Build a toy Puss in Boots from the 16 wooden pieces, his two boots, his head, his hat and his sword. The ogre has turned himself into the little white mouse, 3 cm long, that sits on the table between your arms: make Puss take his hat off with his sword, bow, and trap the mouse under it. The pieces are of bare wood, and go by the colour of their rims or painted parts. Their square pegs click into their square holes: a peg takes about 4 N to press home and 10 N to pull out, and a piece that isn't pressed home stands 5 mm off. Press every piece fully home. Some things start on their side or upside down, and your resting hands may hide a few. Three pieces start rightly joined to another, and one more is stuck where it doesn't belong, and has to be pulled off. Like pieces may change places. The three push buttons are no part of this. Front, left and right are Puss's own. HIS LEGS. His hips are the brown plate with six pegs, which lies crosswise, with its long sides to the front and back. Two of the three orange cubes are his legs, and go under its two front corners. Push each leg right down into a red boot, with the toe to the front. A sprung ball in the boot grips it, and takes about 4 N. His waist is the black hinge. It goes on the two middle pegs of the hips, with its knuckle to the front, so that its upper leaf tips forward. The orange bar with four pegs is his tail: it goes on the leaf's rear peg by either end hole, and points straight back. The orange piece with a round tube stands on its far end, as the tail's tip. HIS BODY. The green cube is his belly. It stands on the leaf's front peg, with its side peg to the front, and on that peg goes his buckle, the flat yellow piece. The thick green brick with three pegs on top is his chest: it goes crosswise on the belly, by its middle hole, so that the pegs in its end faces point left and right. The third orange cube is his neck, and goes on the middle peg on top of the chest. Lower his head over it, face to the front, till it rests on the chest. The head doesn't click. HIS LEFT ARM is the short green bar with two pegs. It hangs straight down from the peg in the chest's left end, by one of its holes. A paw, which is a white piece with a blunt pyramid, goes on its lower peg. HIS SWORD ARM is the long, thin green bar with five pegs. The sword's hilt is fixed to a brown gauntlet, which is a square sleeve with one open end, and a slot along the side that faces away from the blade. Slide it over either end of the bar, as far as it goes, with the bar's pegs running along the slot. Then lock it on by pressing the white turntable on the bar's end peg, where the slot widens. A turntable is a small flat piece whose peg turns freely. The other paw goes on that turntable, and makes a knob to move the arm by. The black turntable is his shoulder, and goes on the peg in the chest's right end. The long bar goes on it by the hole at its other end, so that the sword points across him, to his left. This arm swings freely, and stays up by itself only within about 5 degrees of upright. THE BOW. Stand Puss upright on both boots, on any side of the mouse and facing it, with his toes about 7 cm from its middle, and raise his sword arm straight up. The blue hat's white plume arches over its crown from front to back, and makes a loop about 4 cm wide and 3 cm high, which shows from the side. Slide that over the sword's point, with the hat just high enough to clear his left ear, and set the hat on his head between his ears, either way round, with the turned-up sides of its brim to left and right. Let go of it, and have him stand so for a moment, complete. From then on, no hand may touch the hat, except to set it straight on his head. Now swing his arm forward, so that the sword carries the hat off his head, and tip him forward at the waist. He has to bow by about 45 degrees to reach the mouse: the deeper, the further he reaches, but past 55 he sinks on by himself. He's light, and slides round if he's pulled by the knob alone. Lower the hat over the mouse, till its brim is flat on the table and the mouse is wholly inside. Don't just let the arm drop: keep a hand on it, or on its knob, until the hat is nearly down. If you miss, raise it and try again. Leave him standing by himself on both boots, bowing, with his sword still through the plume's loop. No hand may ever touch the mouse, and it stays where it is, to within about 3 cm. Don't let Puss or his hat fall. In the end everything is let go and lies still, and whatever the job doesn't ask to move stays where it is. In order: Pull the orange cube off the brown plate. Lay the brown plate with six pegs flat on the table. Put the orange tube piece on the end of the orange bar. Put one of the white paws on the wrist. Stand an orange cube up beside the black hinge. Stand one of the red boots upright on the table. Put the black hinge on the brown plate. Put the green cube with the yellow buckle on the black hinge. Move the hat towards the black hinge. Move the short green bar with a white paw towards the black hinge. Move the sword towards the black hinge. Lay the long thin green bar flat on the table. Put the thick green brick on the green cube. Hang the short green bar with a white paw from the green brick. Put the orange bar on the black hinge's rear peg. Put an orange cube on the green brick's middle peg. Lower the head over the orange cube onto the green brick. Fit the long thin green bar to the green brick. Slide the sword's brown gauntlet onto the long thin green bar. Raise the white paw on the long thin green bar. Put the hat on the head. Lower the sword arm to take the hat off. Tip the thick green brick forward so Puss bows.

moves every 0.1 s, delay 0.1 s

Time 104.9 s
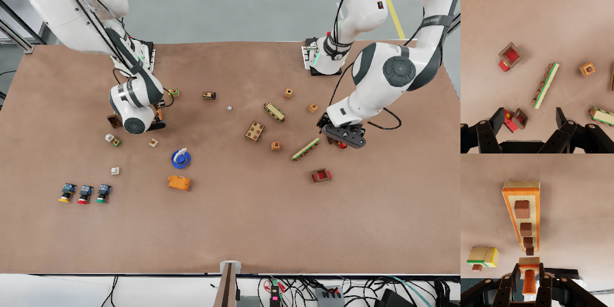C571 R399723399486566574402502479031e377578408 L590685330500600500412500548078e617565434

R501508497
R501507497
R501507497
R501507498
R500505500
R500503500
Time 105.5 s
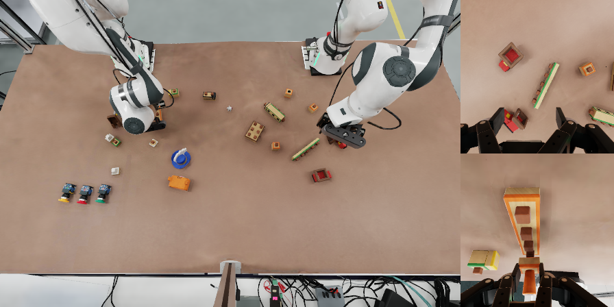C571 R399724398486567573402502479031e377579407 L590685330500600500412500548078e617565434

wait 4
R500500500
R500501500
R500502500
R500502500
R500503500
R500504500
R500504501
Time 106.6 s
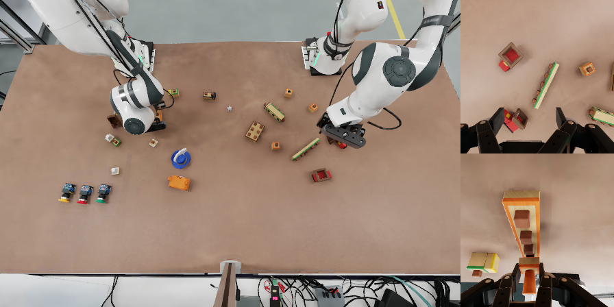C571 R399725398487567573402503480031e377579407 L590685330500600500412500548078e617565434

R500505501
R500504500
R500503500
hold
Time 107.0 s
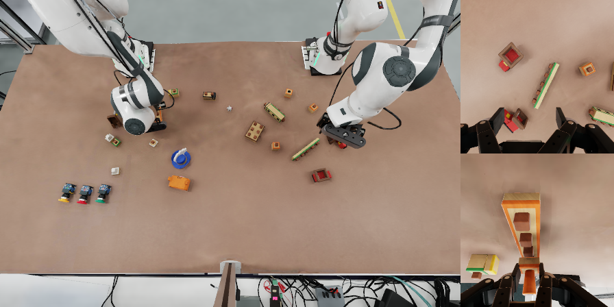C571 R400726399487567573402503480031e377579406 L590685330500600500412500548078e617565434

hold
hold
R500503500
R500504500
R500506499
R500508499
R500510498
R500512498
R500512498
R500512498
R500512498
R500512498
R500512498
R500512498
R500508498
R500505499
R500501499
R500497499
R500497499
R500497499
R500498499
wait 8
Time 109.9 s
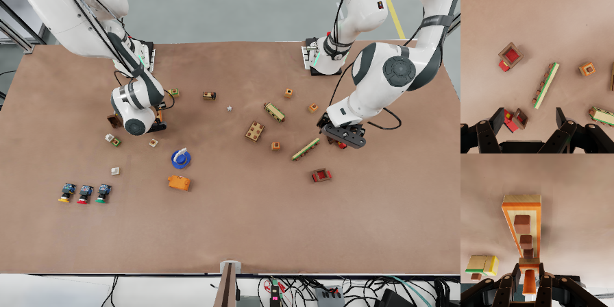C571 R400727398487567573402503480031e377580406 L590685330500600500412500548078e617565434

hold
hold
hold
hold
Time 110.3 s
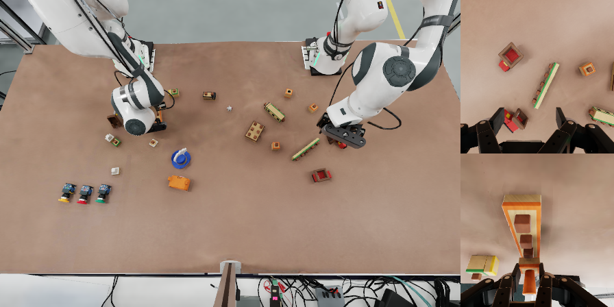C571 R400727398486567573402502479031e377580406 L590685330500600500412500548078e617565434

R500501500
R501503500
R501506500
R501509500
R501512500502500501490
R501516500503500502490
R501516500502500503490
R501515500500500503490
R501515500498500502490
